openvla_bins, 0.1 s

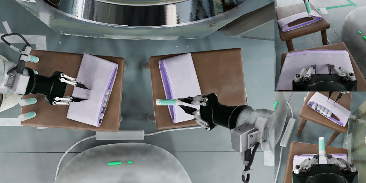R 125 32 613, -54 -17 82, -17 -94 -31, 18. L -157 8 661, 63 17 75, -28 96 1, 30. Camera 956, 6 3 -100

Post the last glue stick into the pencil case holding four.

118 126 133 124 117 134 0 128 128 128 128 128 128 79
